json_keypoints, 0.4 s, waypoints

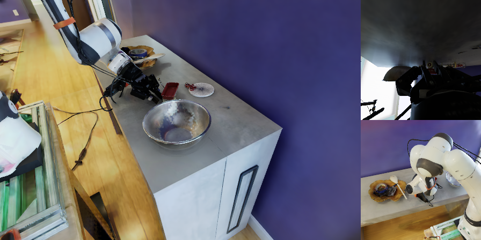R 449 70 16, 39 -72 -57, 87 48 0, 30. Camera 199 -530 439, 38 67 -64, 84 -53 -6
{"arm": {"points": [401.6, 156.1, 84.5, 427.1, 57.9, 15.7, 470.7, 82.0, 15.5]}}

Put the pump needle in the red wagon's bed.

{"arm": {"points": [405.6, 156.9, 172.6, 423.3, 72.2, 85.8, 467.3, 96.9, 85.3]}}
